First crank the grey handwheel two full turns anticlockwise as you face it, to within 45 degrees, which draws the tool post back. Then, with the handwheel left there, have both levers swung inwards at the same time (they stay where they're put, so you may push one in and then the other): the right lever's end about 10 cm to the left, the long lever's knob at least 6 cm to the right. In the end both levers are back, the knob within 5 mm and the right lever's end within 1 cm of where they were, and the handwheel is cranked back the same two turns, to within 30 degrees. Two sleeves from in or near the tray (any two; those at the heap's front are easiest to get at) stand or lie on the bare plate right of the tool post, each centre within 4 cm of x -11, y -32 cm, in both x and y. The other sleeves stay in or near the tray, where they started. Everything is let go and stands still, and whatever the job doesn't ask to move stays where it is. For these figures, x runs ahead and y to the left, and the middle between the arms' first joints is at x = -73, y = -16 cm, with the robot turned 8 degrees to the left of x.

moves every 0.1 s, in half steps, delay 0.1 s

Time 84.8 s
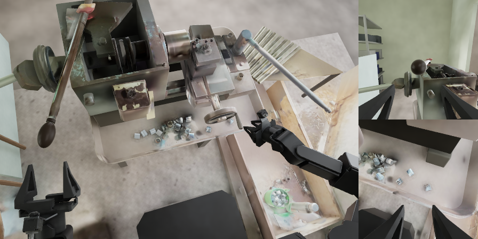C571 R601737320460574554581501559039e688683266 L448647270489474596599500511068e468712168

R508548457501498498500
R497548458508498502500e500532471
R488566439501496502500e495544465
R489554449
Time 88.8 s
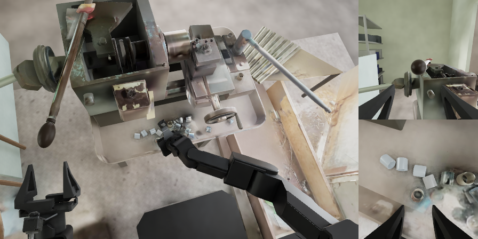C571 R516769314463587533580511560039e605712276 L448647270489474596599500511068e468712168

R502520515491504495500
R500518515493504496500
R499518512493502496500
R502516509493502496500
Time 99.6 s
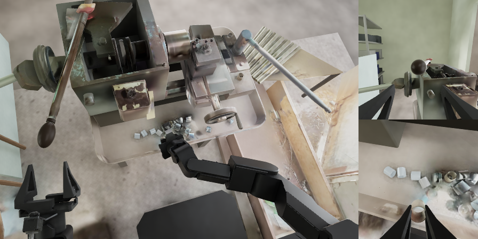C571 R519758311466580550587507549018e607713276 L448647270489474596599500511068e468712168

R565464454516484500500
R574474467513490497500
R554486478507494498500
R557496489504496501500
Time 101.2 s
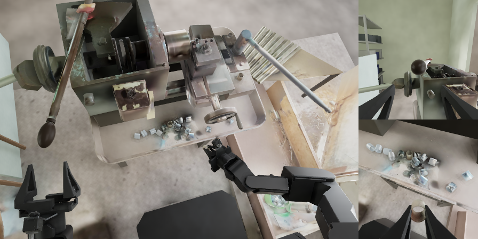C571 R566754304457568559580499560018e658709269 L448647270489474596599500511068e468712168

R570504511503500503500
R594510514504502499500
R581512516503504497500
R570504515502504499500
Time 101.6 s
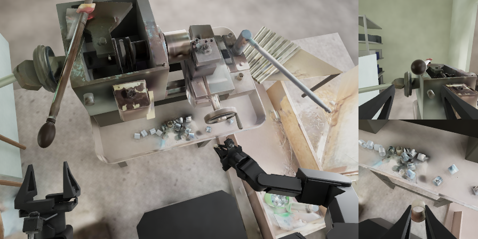C571 R575755305454565560579500561018e668706265 L448647270489474596599500511068e468712168

R572496518504502501500
R597498523504502499500
R580500520503504497500
R565488528500506494500
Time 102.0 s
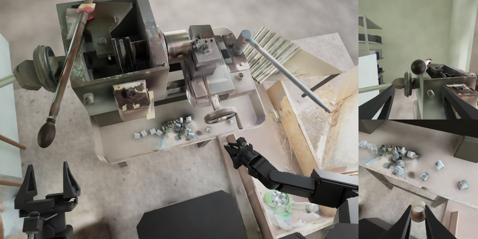C571 R586754308452563561579501561018e678699262 L448647270489474596599500511068e468712168

R559474535
R570460546501504496500
R563466542504506493500
R543440555498506491500
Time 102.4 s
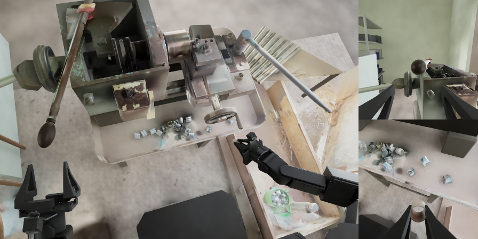C571 R598751313456566561581500559018e684691263 L448647270489474596599500511068e468712168

R532418565488506490500
R528380593494508492500
R529376597496512491500e507448533
R518386584494510490500e497460534
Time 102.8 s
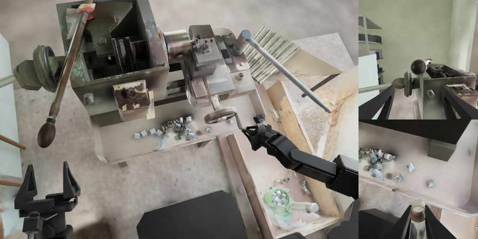C571 R601739323463576554583502556018e686684268 L448647270489474596599500511068e468712168

R511392580494508492500
R503392588494510492500
R494400596491512493500
R469412595491512495500
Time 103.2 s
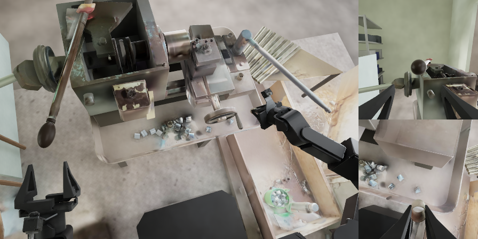C571 R603719337472583548586499551018e682676277 L448647270489474596599500511068e468712168

R461422595491512495500
R471464575495508496500
R490504551499508498500
R508530529495508496500
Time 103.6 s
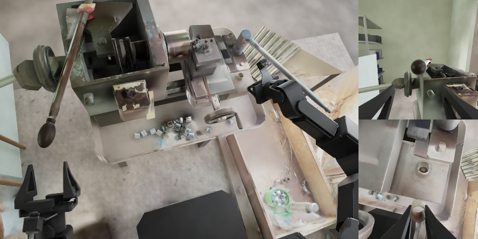C571 R594707352475586545588500547018e671672289 L448647270489474596599500511068e468712168

R506524524495504496500
R502516521
R503514519
R505508520499506498500
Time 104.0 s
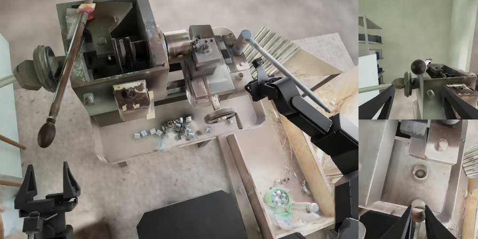C571 R594711355477587543588500547018e668673290 L448647270489474596599500511068e468712168

R503508519e489488511
R498504520
R504500516
R505500512
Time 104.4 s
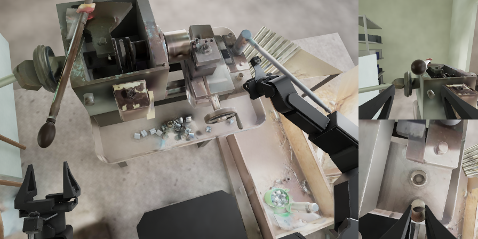C571 R593712357479588543589500545018e666672292 L448647270489474596599500511068e468712168

R506500508
R506498508
R506498508
R506498508
R506498508
R505498505
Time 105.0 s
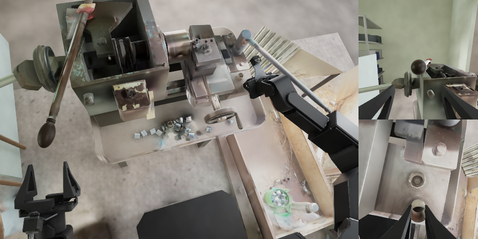C571 R594713358479588543589499545018e666672292 L448647270489474596599500511068e468712168

hold
hold
hold
R500500500500500500524
R500500500498500499524
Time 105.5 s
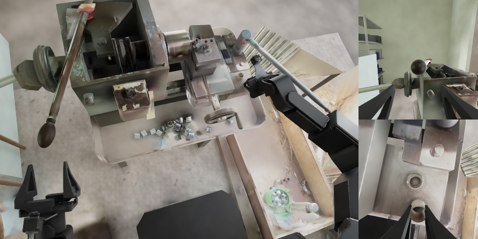C571 R594712358479588543590499545026e666672292 L448647270489474596599500511068e468712168

R500500500498500499515
hold
hold
hold
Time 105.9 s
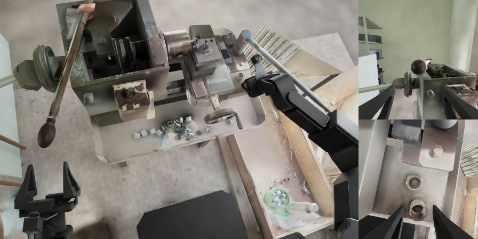C571 R594712359479588543590499544041e667671292 L448647270489474596599500511068e468712168

hold
R509470482
R518438466
R526416437506496502500
R550418418508498502500
R539450440506498502500
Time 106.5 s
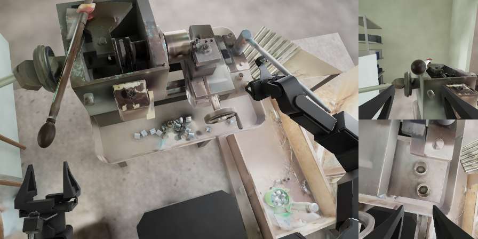C571 R598701348480589542590500544041e670668290 L448647270489474596599500511068e468712168

R514478473504496499500e527480487
R503502490e507488498
R504500493
R503492497
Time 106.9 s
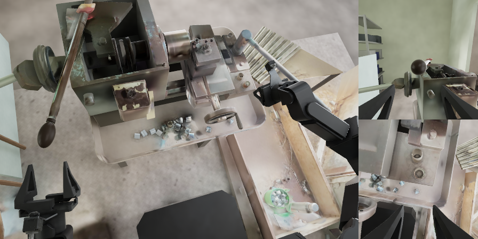C571 R600700346480588542590500544041e676665288 L448647270489474596599500511068e468712168

R501492496
R504494495
R504494495
R504496495
R502496494
R504494495
R504496495
R504494495
R502496494
R502496494
R504496495
R504496495
R504496495
R502496494
R504494495
R501496496
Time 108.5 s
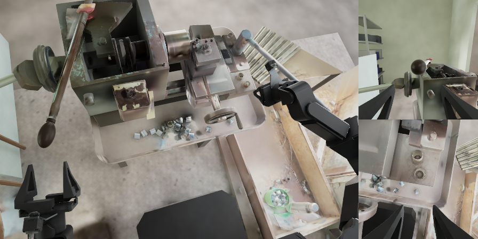C571 R600699345479588542589500545041e676665288 L448647270489474596599500511068e468712168

R503496497
R503496497
R503496497
R503496497
R503496497
R503496497
R504498499
R506498502
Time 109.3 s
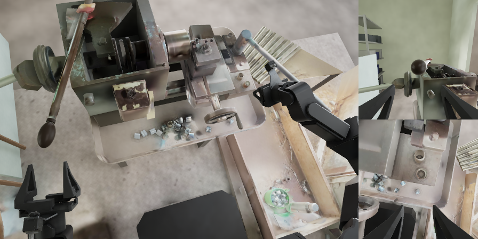C571 R599699345479588542589500545041e676665288 L448647270489474596599500511068e468712168

R506500502
R506500502
R508500502
R506500502
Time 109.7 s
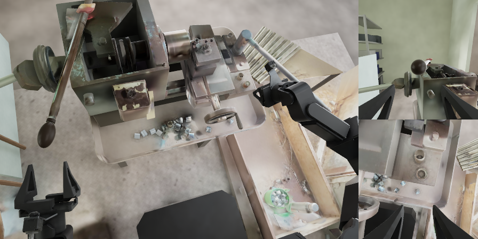C571 R599699345479588542589500545041e676665288 L448647270489474596599500511068e468712168

R508500502
R508500502
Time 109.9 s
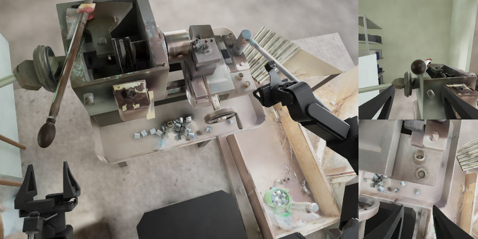C571 R599699345479588542589500545041e676665288 L448647270489474596599500511068e468712168

done
